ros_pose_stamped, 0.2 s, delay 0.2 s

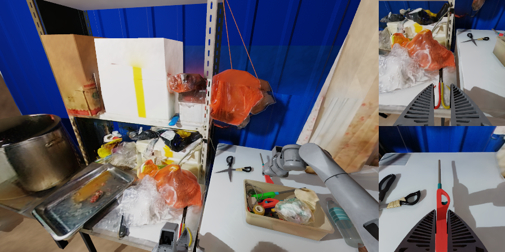R 679 -434 52, 58 -18 -80, -30 -95 0, 26. L 377 47 70, 80 -14 -58, -17 -99 0, 37. Base. Camera 43 22 662, 90 -3 -44, -2 -100 1
right_pose: {position: {x: 0.6791, y: -0.4338, z: 0.0517}, orientation: {x: 0.937, y: -0.144, z: 0.315, w: 0.047}}
right_gripper: {position: 0.0263}
left_pose: {position: {x: 0.3772, y: 0.0470, z: 0.0704}, orientation: {x: 0.885, y: -0.076, z: 0.458, w: 0.042}}
left_gripper: {position: 0.0372}
base: {forward: 0.0000, left: 0.0000, turn_left: 0.000}

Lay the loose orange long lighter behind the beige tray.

right_pose: {position: {x: 0.6791, y: -0.4338, z: 0.0328}, orientation: {x: 0.937, y: -0.145, z: 0.315, w: 0.047}}
right_gripper: {position: 0.0151}
left_gripper: {position: 0.0379}
base: {forward: -0.0001, left: 0.0000, turn_left: -0.001}
